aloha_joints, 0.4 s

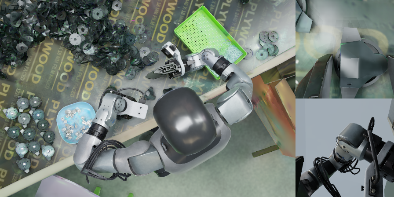R joints -24 -29 19 14 87 56 59, 209 -14 144, 20 93 30, 11 28 -95, 78. L joints -42 63 -60 -20 11 5 -71, 149 103 13, -27 -25 -93, -69 72 0, 46. Camera 83 85 1195, 6 -4 -100, -51 -86 1
[-0.741, 1.103, -1.040, -0.349, 0.200, 0.082, -1.233, 0.56, -0.417, -0.514, 0.325, 0.241, 1.514, 0.971, 1.028, 0.95]

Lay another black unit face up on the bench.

[-0.767, 1.211, -0.925, -0.458, 0.007, 0.103, -1.262, 0.40, -0.417, -0.514, 0.325, 0.241, 1.514, 0.971, 1.028, 0.96]
